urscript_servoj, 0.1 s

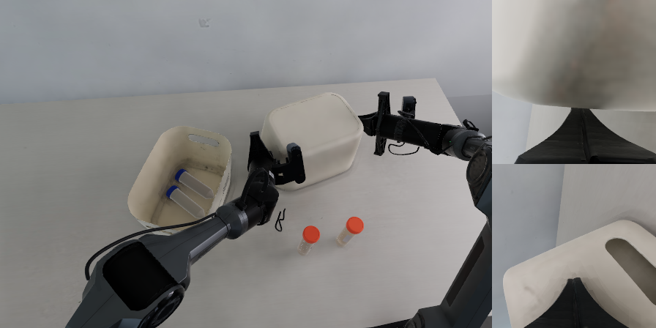R joints -29 131 -80 87 61 -27, 506 -370 105, 70 59 -41, -45 -8 -89, 0. L joints -54 138 -100 84 32 -29, 454 -119 91, 82 -23 -53, -56 -12 -82, 0. Camera 46 -1 733, 51 -9 -85, -18 -98 0
servoj([-0.5145, 2.2815, -1.3926, 1.5190, 1.0561, -0.4634]) # right
rq_move(255) # right
servoj([-0.9404, 2.4145, -1.7469, 1.4590, 0.5630, -0.5126]) # left
rq_move(255) # left

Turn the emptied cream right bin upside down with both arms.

servoj([-0.5100, 2.2581, -1.3690, 1.4578, 1.0578, -0.4243]) # right
servoj([-0.9582, 2.4013, -1.7233, 1.5228, 0.5465, -0.5744]) # left
